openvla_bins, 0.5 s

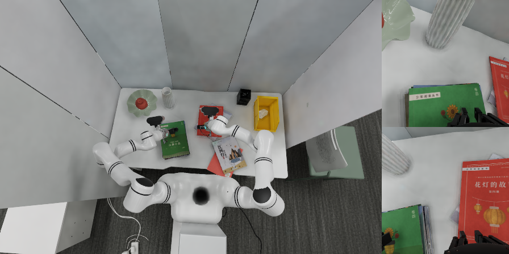R 72 6 1269, -21 7 97, 98 4 21, 19. L -106 14 1268, 32 -14 94, 93 -14 -34, 12. Camera 1310, 0 -30 -95

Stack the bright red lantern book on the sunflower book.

215 96 160 143 147 147 78 214 76 154 143 122 145 50
